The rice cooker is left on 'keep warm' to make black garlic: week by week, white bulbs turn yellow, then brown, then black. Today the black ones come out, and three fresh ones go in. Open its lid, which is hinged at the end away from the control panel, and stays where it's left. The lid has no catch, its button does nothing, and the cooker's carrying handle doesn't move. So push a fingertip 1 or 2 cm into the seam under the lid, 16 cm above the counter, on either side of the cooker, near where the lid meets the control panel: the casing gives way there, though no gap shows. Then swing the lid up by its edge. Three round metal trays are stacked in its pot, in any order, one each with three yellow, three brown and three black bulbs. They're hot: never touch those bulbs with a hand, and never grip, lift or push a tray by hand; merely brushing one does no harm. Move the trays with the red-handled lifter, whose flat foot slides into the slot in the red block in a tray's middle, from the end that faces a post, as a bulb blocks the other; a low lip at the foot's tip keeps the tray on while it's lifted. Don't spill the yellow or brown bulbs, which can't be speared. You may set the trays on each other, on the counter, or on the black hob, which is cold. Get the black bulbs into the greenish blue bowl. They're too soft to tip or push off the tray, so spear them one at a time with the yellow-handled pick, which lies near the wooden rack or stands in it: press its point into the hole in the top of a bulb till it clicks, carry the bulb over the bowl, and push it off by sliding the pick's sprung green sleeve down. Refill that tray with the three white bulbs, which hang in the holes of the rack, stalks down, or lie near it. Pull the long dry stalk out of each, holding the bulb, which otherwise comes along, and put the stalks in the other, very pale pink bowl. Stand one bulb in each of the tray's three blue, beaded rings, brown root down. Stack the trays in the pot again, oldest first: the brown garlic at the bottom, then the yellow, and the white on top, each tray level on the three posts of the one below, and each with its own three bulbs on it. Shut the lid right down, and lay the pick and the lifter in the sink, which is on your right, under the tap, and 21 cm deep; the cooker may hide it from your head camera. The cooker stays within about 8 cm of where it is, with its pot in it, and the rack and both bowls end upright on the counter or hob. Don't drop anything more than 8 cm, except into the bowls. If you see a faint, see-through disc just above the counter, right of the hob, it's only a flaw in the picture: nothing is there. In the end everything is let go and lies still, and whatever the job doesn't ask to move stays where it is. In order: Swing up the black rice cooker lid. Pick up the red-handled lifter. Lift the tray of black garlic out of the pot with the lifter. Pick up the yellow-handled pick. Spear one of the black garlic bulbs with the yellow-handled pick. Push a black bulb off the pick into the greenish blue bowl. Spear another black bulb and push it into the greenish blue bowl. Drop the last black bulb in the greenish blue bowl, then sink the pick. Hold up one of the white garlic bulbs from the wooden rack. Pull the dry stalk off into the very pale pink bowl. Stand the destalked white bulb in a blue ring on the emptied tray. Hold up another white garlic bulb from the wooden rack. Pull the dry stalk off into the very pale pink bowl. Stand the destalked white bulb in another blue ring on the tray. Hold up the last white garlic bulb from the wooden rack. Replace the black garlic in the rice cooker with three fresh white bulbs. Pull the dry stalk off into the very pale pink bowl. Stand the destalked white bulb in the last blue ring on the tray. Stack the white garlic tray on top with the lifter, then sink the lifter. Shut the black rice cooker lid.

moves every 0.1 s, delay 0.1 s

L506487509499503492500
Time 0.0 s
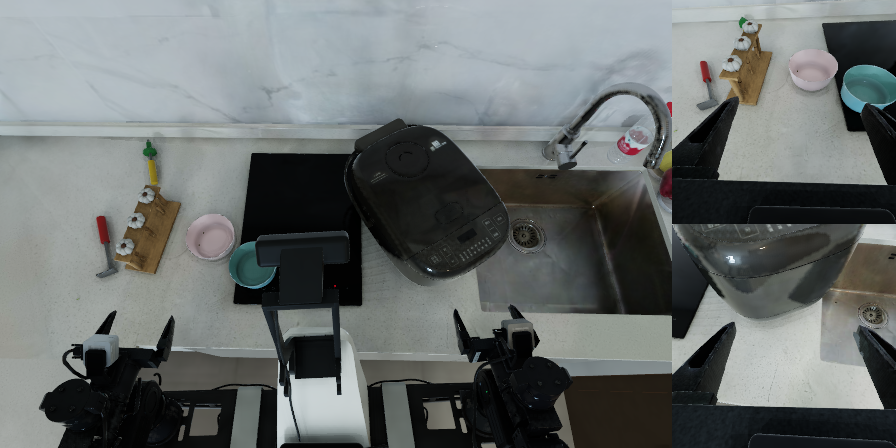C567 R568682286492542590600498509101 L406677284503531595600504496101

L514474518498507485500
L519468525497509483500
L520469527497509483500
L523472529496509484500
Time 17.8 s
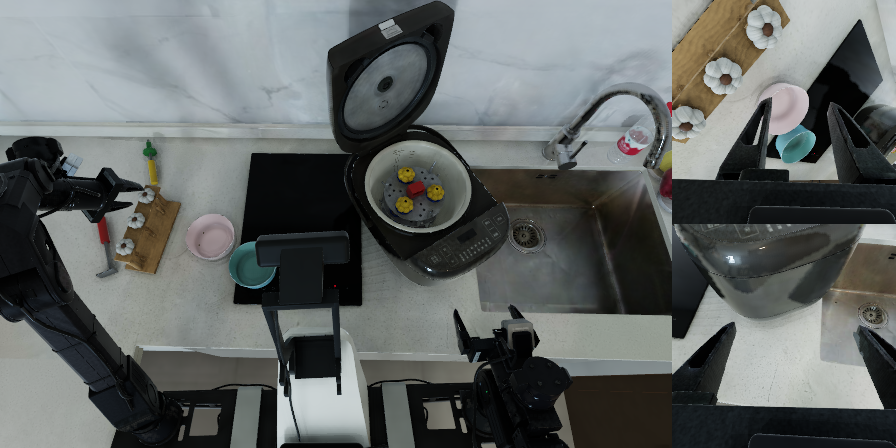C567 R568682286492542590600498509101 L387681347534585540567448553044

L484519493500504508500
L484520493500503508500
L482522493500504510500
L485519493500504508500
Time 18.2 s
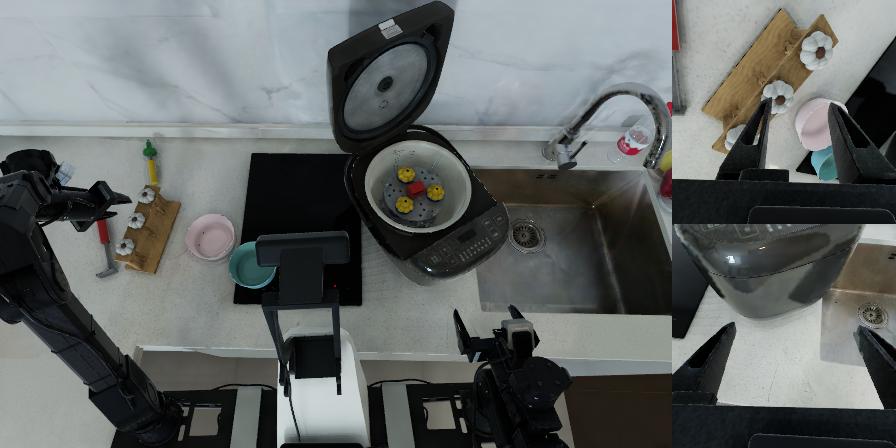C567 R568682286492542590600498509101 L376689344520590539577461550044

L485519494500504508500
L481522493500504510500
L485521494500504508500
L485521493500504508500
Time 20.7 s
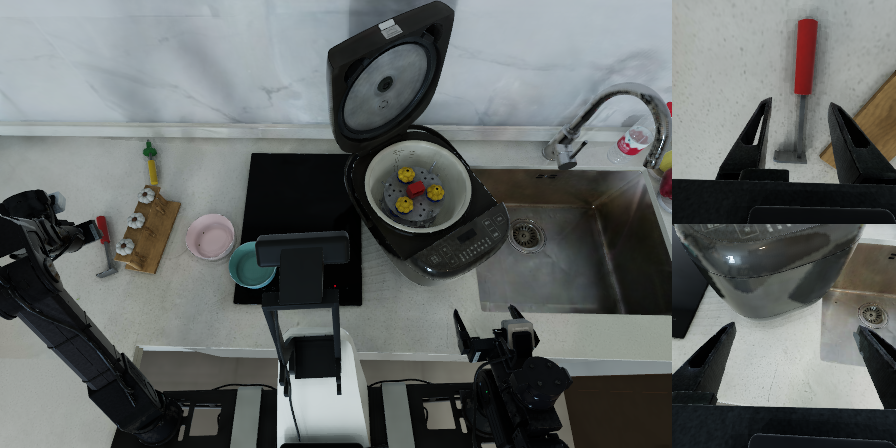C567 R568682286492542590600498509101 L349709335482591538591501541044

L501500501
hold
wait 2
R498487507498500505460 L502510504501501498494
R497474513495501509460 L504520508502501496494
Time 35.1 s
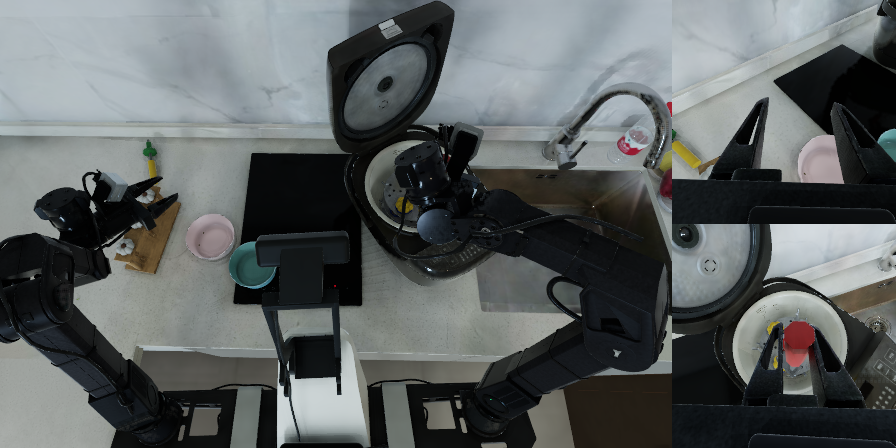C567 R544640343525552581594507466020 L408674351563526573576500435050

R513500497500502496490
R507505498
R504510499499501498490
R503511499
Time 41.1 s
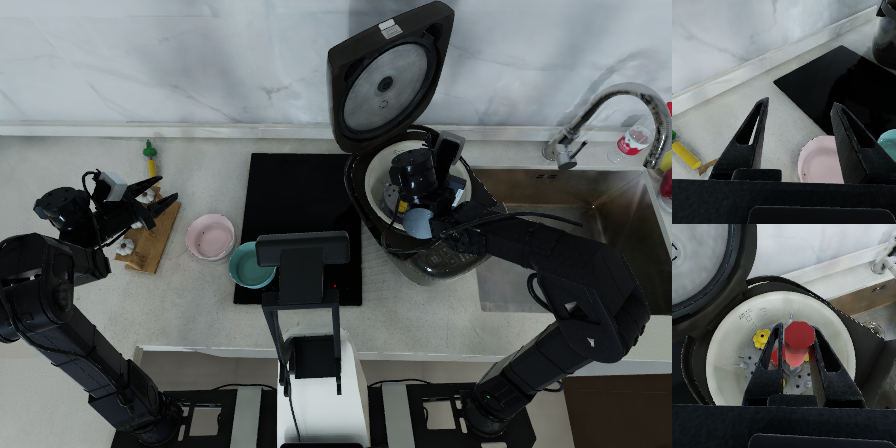C567 R545654351533549581592501462020 L408674351563526573576500435050

R498498507
R498498507
R498498507
R499498505
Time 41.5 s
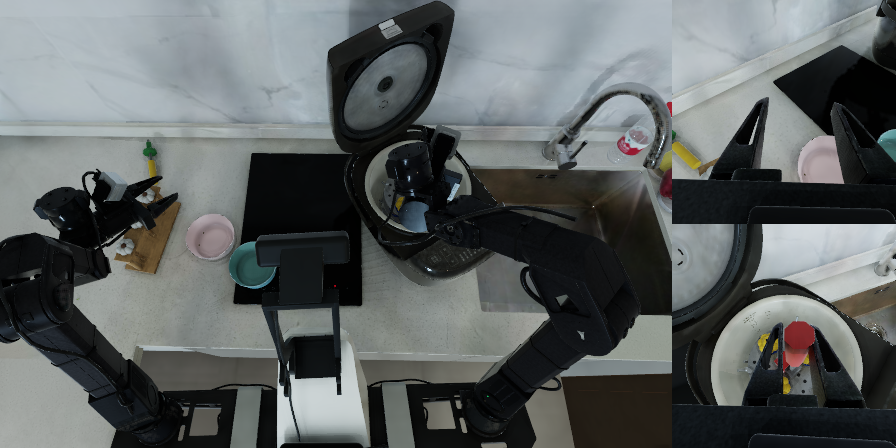C567 R544654354532549581593501462020 L408674351563526573576500435050

R500498503
R501498501
R501498501
R501498501
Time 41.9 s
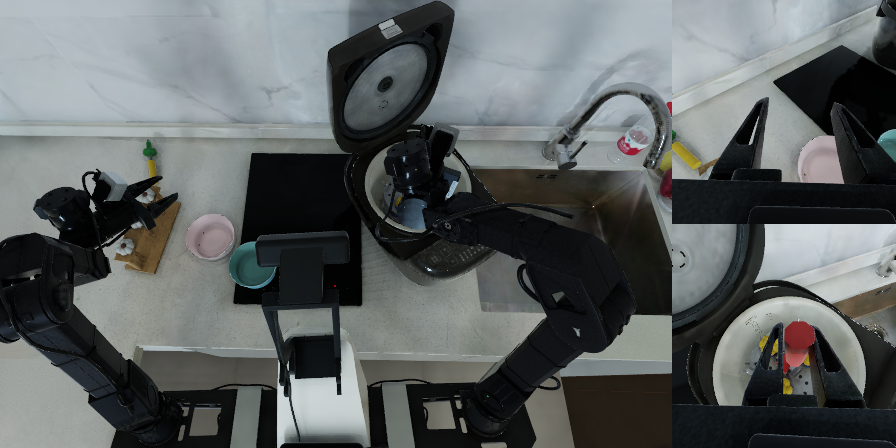C567 R544654355532549581593501462020 L408674351563526573576500435050

R501498500
R501498500
R501498500
R501498500
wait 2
R500495499
R499491499
R498489500
R498487500
R498473500
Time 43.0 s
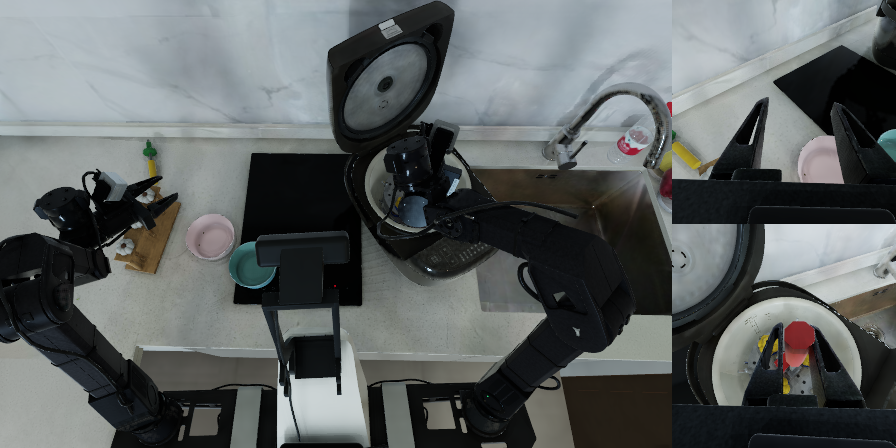C567 R544653355533550580593500463020 L408674351563526573576500435050

R498459500
R494451499504495503490
R491455496504490503490
R488467492503484503490
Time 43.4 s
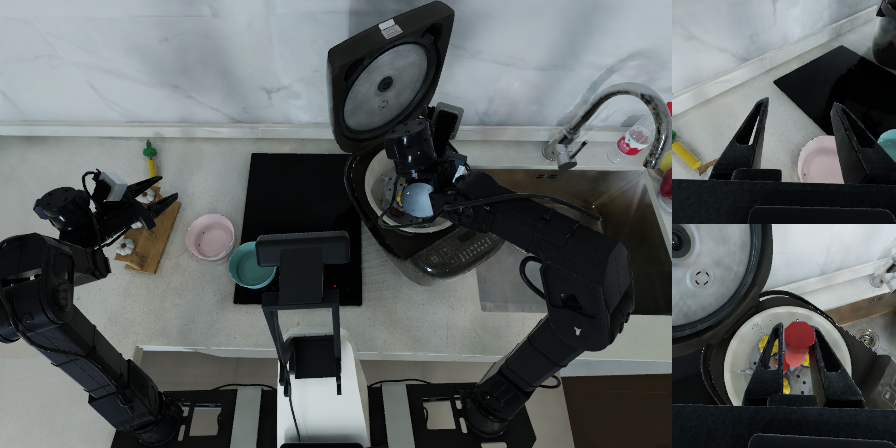C567 R542642354529551581595498468020 L408674351563526573576500435050

R487474490503482503490
R486480488503482503490
R486484487502482503490
R484487487502481503490
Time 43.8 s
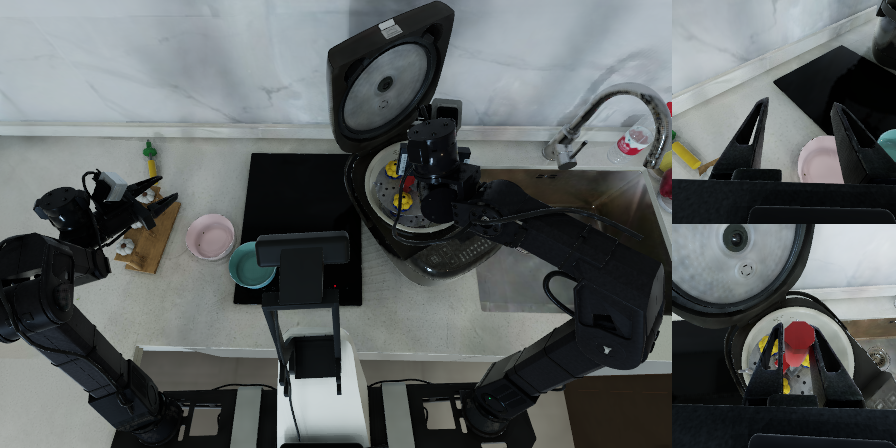C567 R536635350507551586600498493020 L408674351563526573576500435050

R484488487502481503490
R483490486502481503490
R483491486503482503490
R482493485503482503490
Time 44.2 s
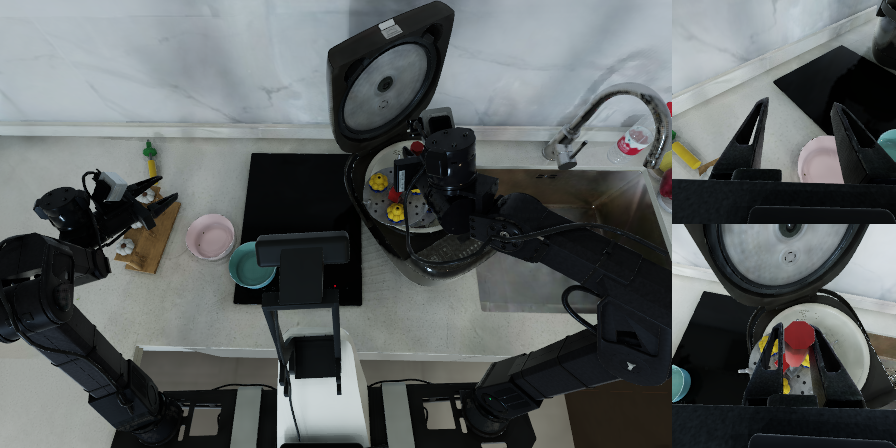C567 R529634345483552584598499521020 L408674351563526573576500435050

R481494484502481503490
R481494483502481503490
R481493483502482503490
R480492483502481503490
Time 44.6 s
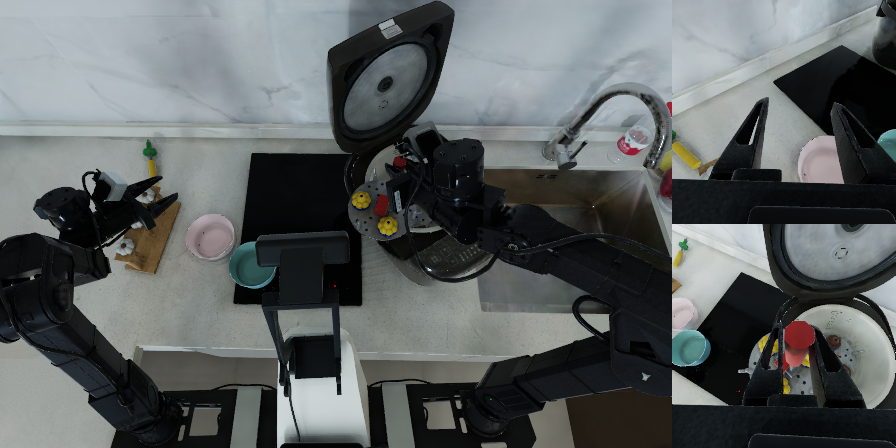C567 R521636338460552576588500547020 L408674351563526573576500435050

R480493482502481503490
R482495483502482503490
R483496483502482503490
R484498484502482502490
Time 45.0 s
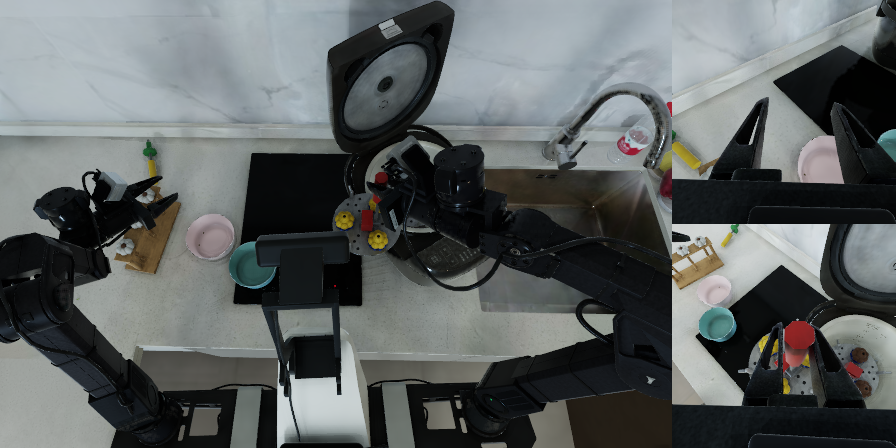C567 R512637331440551561572501570020 L408674351563526573576500435050

R485500485502482502490
R484505487501482502490
R484509488501482502490
R485515489501482502490
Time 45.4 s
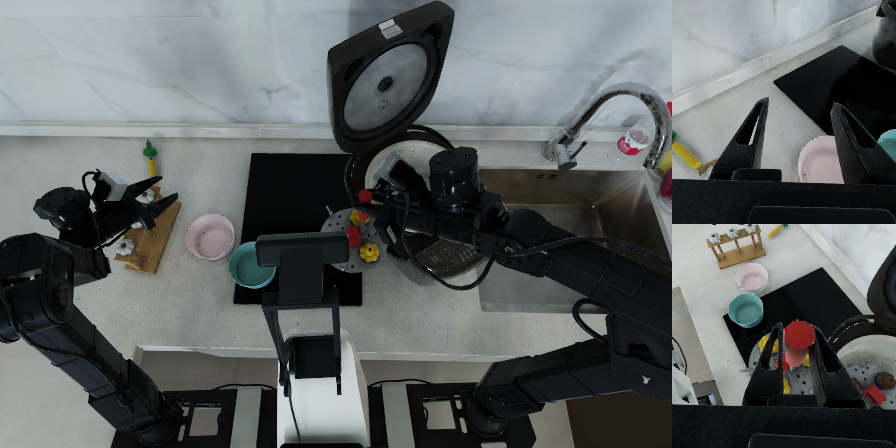C567 R505640323425551542550502587020 L408674351563526573576500435050

R485517490501482502490
R486522492501482501490
R486525492501482501490
R487528492501482501490
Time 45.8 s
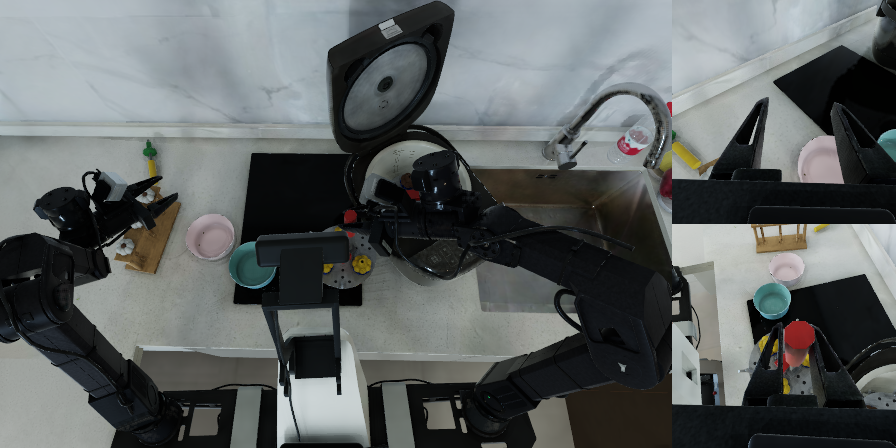C567 R500649318416550520524502597020 L408674351563526573576500435050

R487529491501482502490
R492518496500489501490
R493516496500490501490
R492514494502488502490
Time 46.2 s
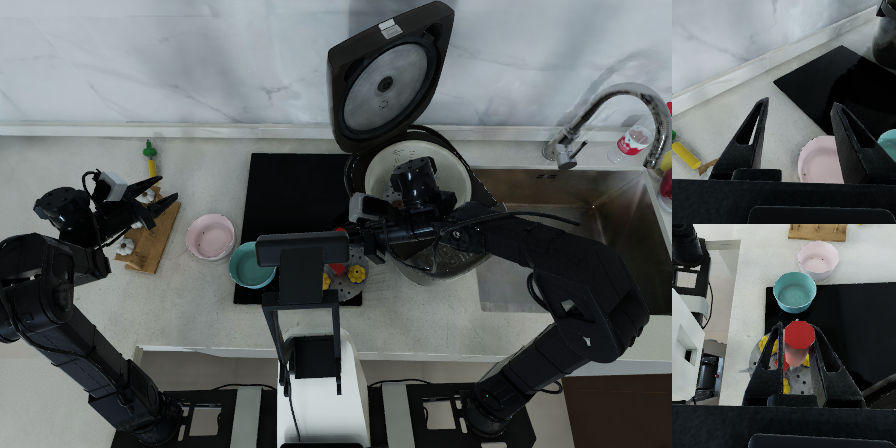C567 R496661314414551501502503600020 L408674351563526573576500435050

R491517494501489502490
R495510497500494501490
R496506497500495501490
R495504497501494502490
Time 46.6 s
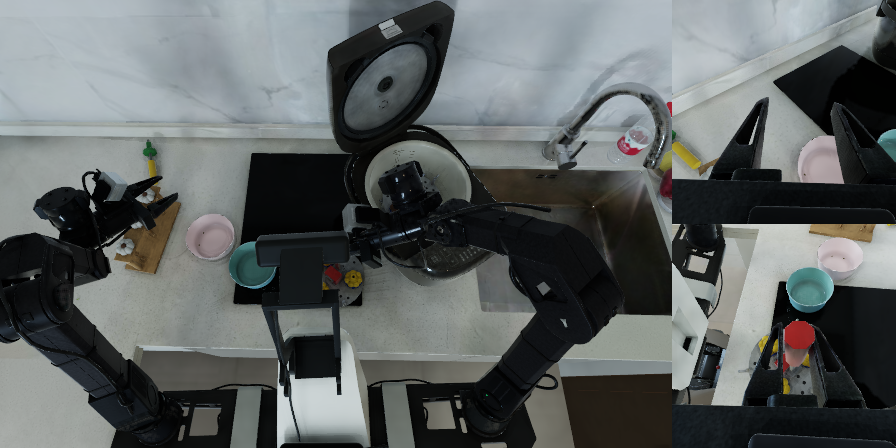C567 R494668312414550490490503599020 L408674351563526573576500435050

R494505497501494502490
R495504498501495502490
R496502498501495502490
R496501499501496502490
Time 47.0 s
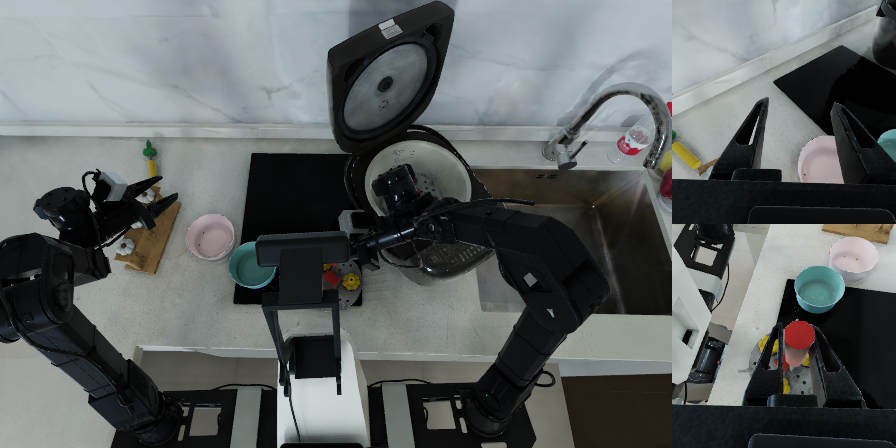C567 R492672311415550483482503598020 L408674351563526573576500435050

R496501499501496502490
R496500498501496502490
R497499499501497502490
R498497500
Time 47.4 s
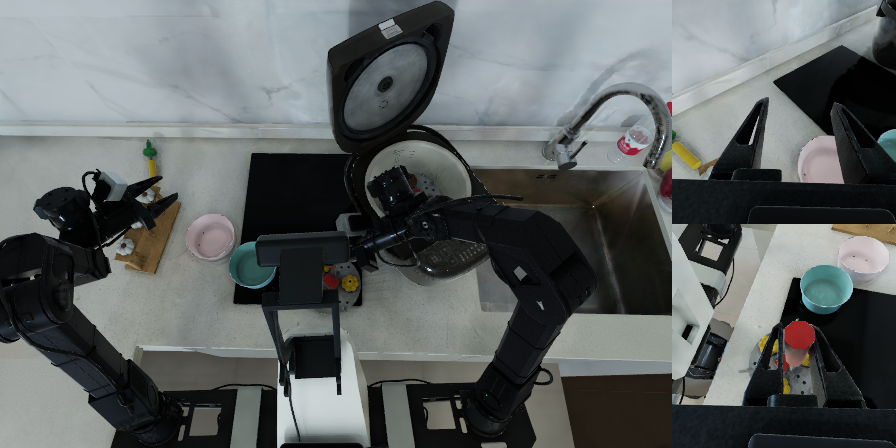C567 R492674310416550479477503597020 L408674351563526573576500435050

R498495501
R498494501
R498493501
R499493501
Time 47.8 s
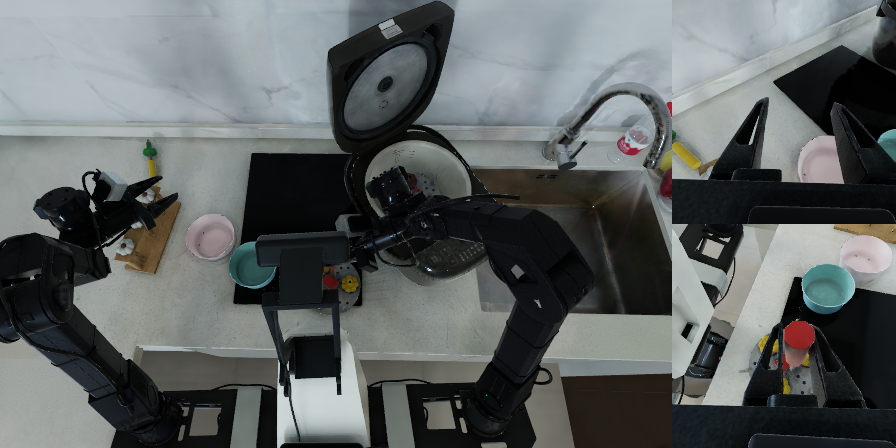C567 R491675310416550478477503597020 L408674351563526573576500435050

R499495500
R499496500
R500497500
hold
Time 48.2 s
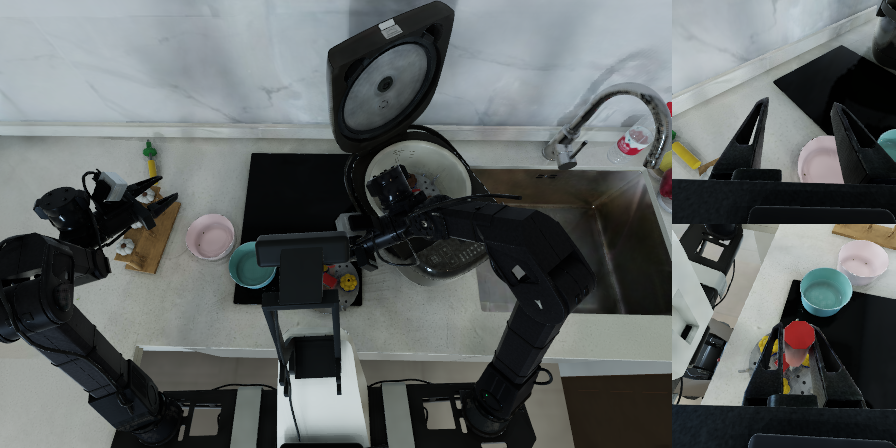C567 R491674310415549479477502597020 L408674351563526573576500435050

hold
hold
hold
R500500499500507499490
R499500498499514499490
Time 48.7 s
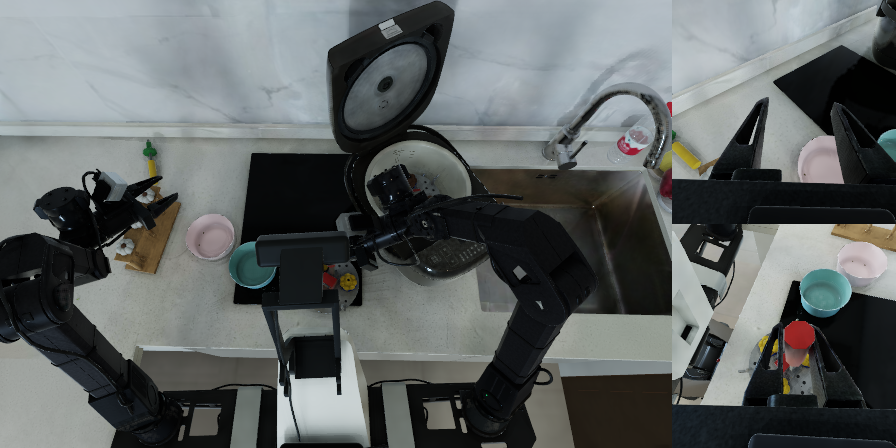C567 R491673310415549481479502598020 L408674351563526573576500435050

R500499495500516501490
R501500494500516501490
R502500495501516500490
R501499495501516500490
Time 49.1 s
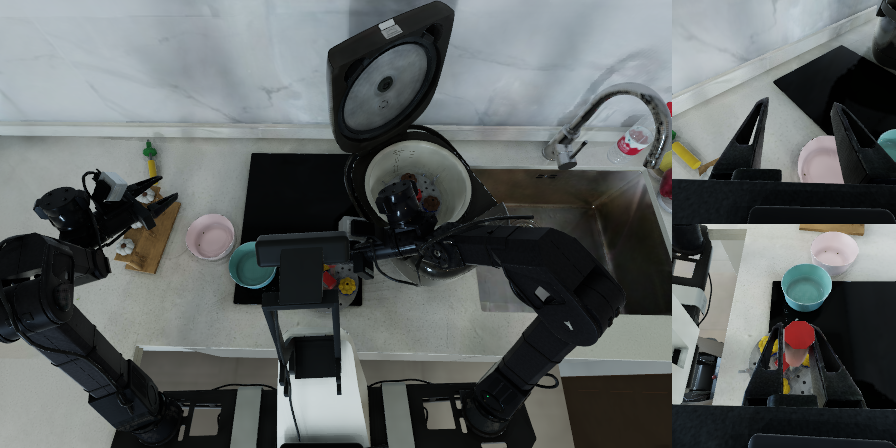C567 R491673311413550501503502600020 L408674351563526573576500435050

R500499496501516501490
R500499496501516501490
R501500496500516500490
R501499496500516501490
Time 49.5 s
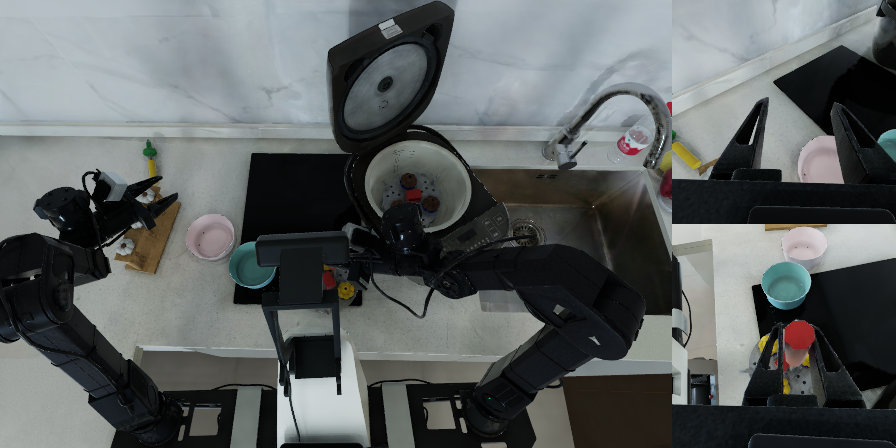C567 R492673310416550523527502596020 L408674351563526573576500435050

R500498496501516501490
R500498496501516501490
R499498496501516501490
R499499497501516501490
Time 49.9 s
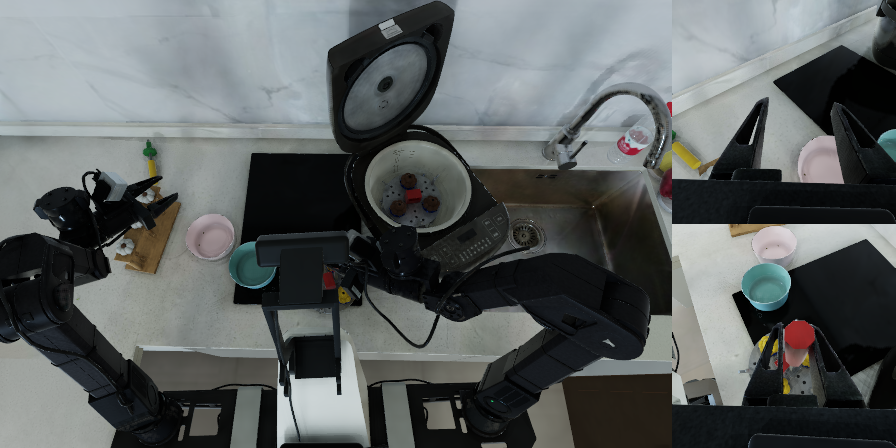C567 R493673310425550543550501587020 L408674351563526573576500435050

R498500497500509501490
R498501496
hold
hold
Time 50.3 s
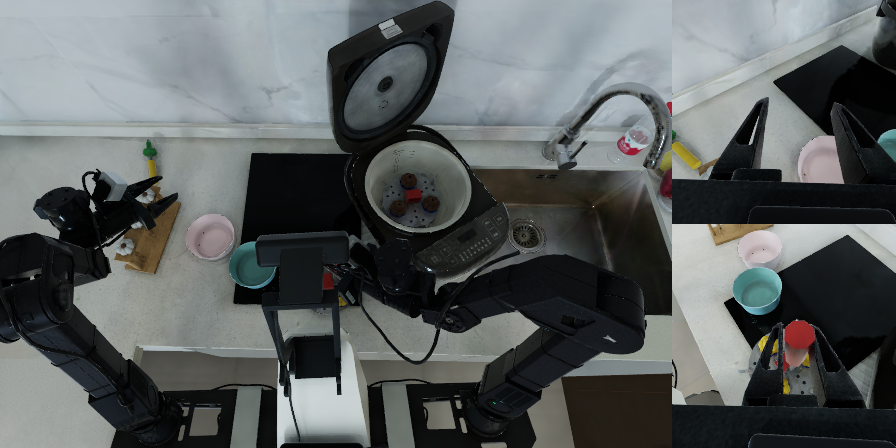C567 R493673309429549550559502581020 L408674351563526573576500435050

hold
hold
hold
hold
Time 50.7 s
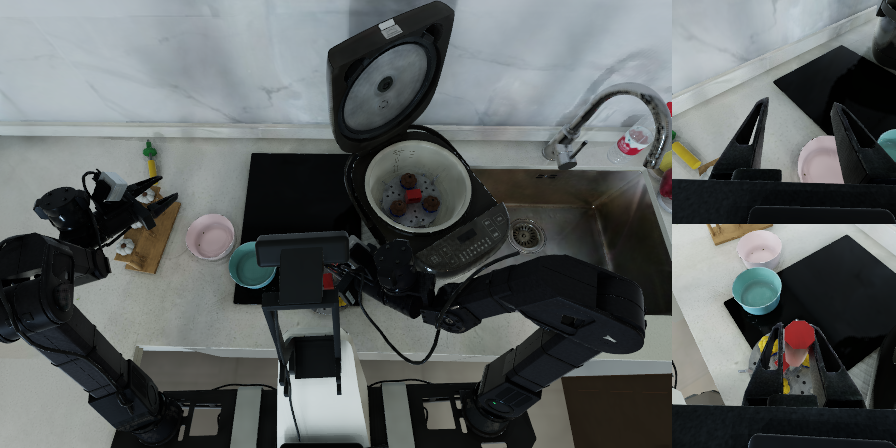C567 R493673309429549551559502581020 L408674351563526573576500435050

hold
hold
R501510501
R502518502
R504522502501500498490
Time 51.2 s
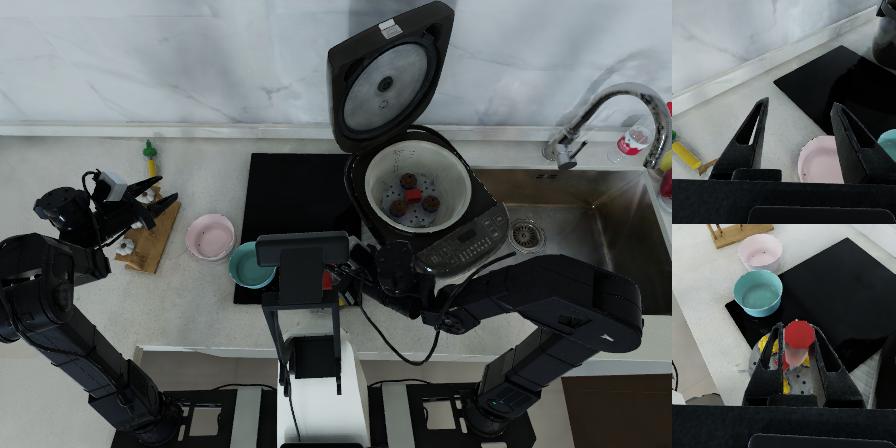C567 R493674309428548551559502581020 L408674351563526573576500435050

R505520502
R503515501
R502512501
R502510501
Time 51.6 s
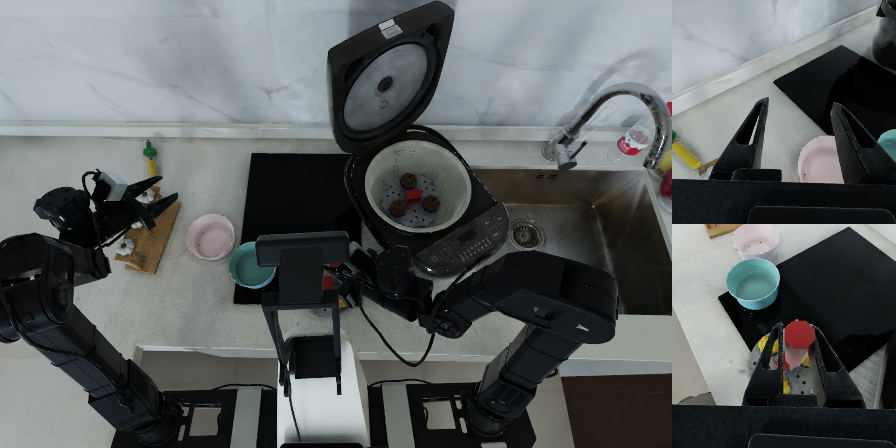C567 R494680309429548551559501581020 L408674351563526573576500435050

R501509501
R501509502
R501510501
R502509501
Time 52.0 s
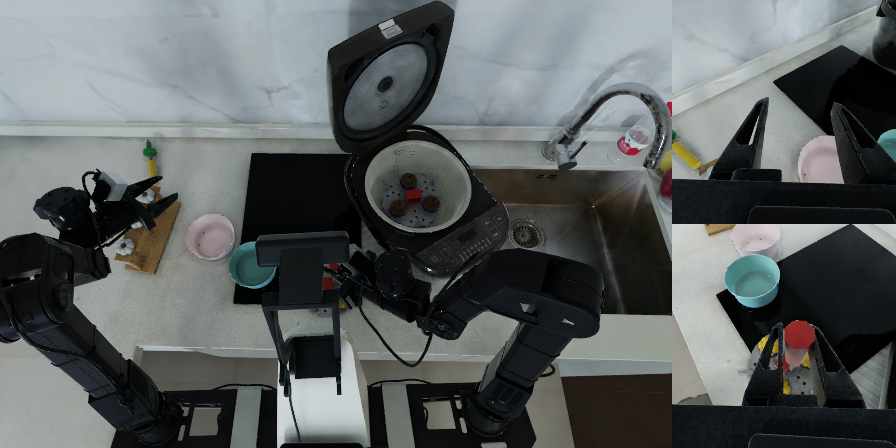C567 R493683310428547552559502581020 L408674351563526573576500435050

R503508500
R503507500
R503505501
R503505501
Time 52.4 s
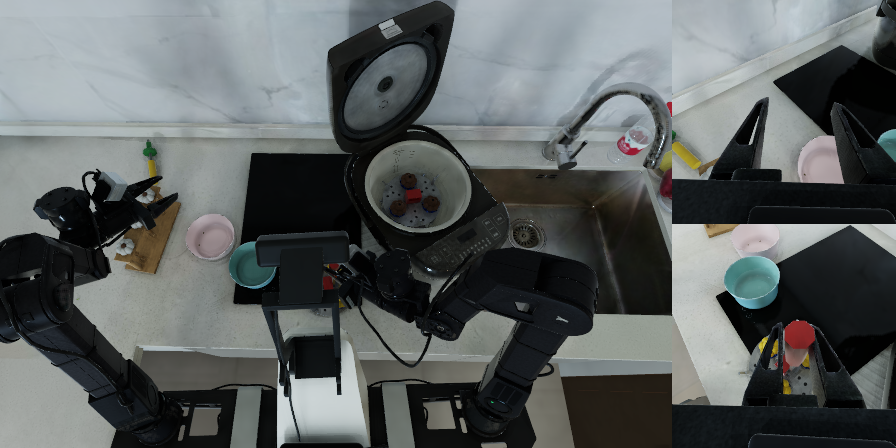C567 R493683310428547552559502580020 L408674351563526573576500435050

R503506500
R502504500
R501503500
R501502500
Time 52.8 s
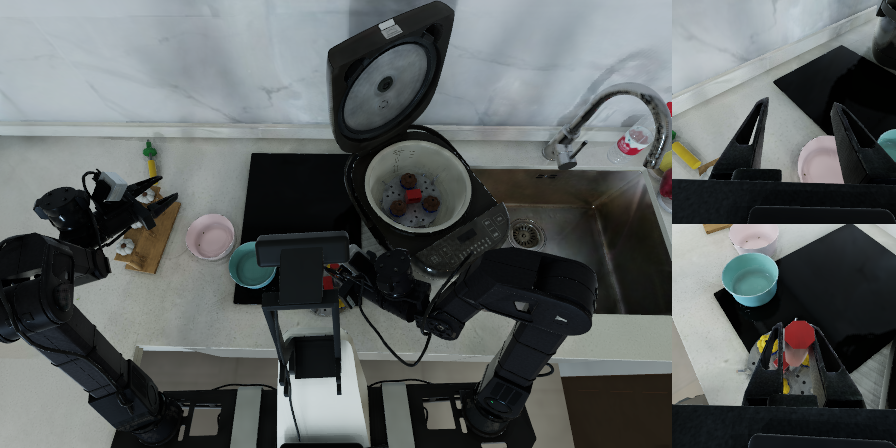C567 R494684310429548552559501581020 L408674351563526573576500435050

hold
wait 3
R507500500
R514500501
R519500502
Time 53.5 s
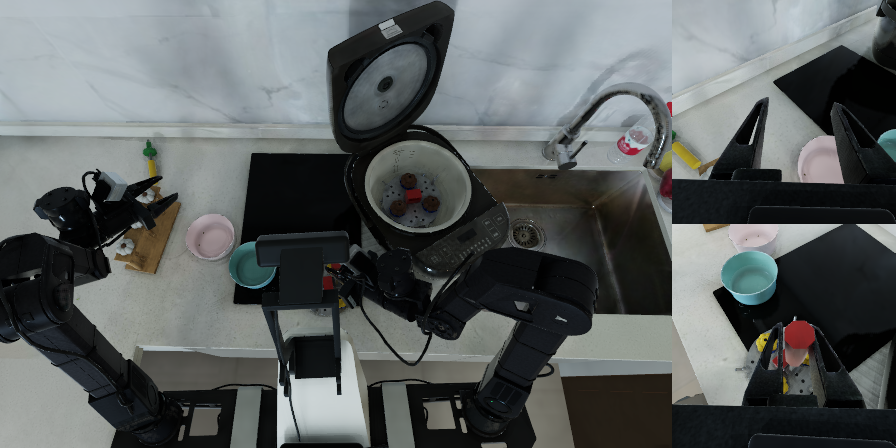C567 R495685310429548551559501581020 L408674351563526573576500435050

R520499503
R514499502
R509498502
R503493500
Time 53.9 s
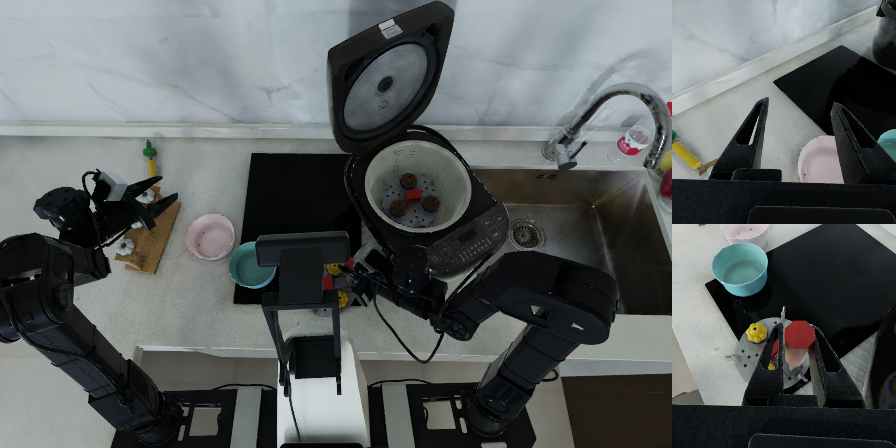C567 R501685311429549551559501581020 L408674351563526573576500435050

R500487499499500502490
R498471501500502502490
R498459503500503502490
R501458511499509503490
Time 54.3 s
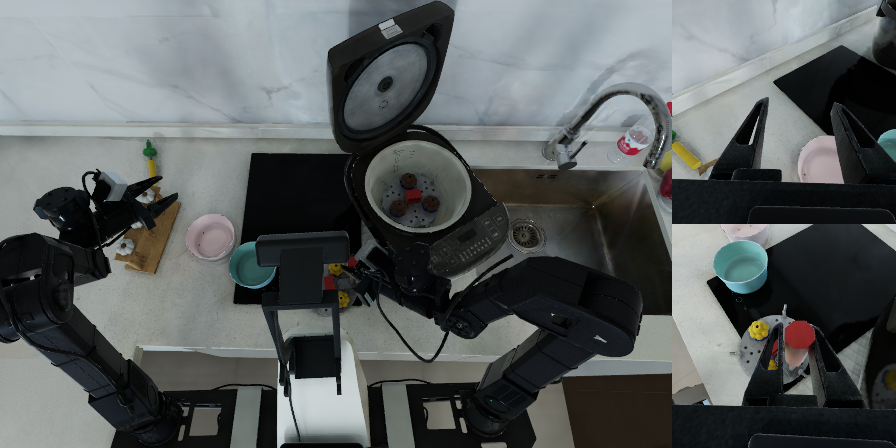C567 R502680311431551551560501580020 L408674351563526573576500435050

R505467519496516503490
R507474520495518502490
R509474519496518502490
R510471518497518502490
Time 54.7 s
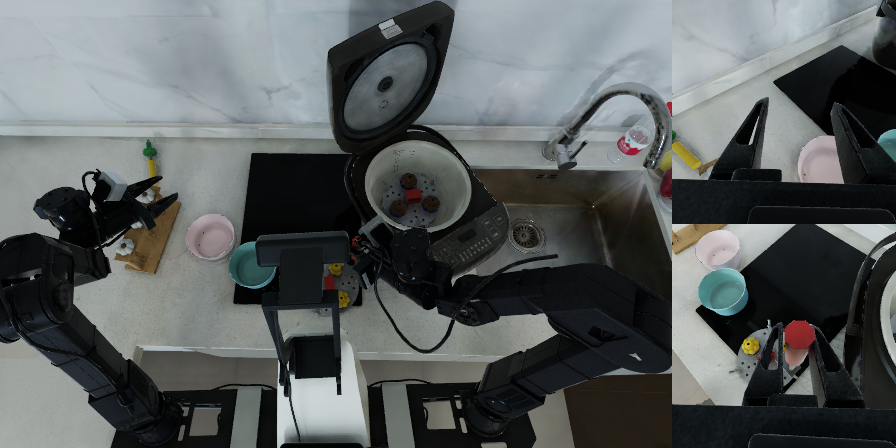C567 R505670318444555562577506564020 L408674351563526573576500435050

R511471517497518502490
R512472514497518502490
R513473513497519502490
R512475510497519502490
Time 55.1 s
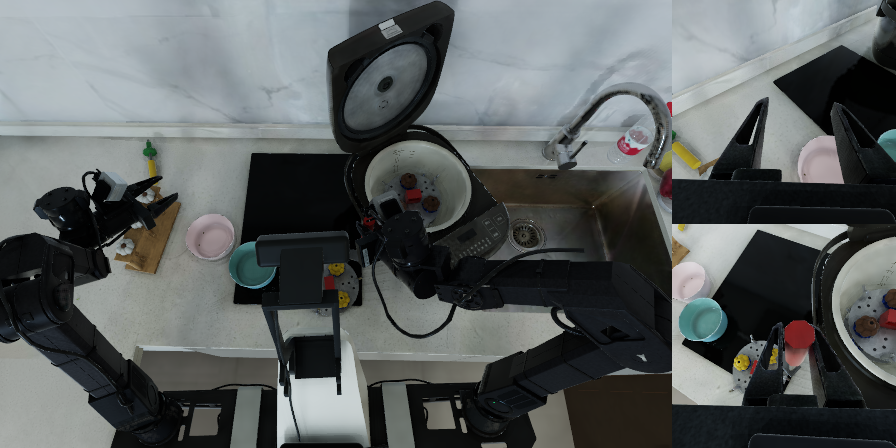C567 R511661324463558572591508540020 L408674351563526573576500435050

R512477509498518502490
R512479507498518502490
R514479507499519502490
R515475508501518501490
